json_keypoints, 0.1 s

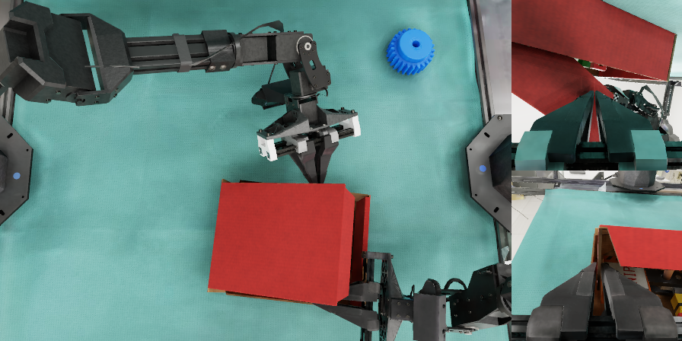R -202 -96 97, 9 99 -10, 99 -9 5, 3. L -25 -98 94, -83 -17 -52, 32 -93 -20, 0. Camera -160 13 786, 22 -2 -98, -1 -100 2
{"right": {"points": [-212.8, -215.3, 109.3, -213.1, -95.4, 96.8, -190.7, -97.4, 97.9]}, "left": {"points": [74.9, -77.8, 156.7, -22.0, -107.7, 91.9, -28.4, -89.2, 96.0]}}

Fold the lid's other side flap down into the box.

{"right": {"points": [-212.7, -216.8, 107.6, -212.1, -97.1, 94.7, -191.7, -98.8, 96.0]}, "left": {"points": [75.0, -78.0, 156.6, -22.1, -107.7, 91.9, -28.4, -89.2, 96.0]}}
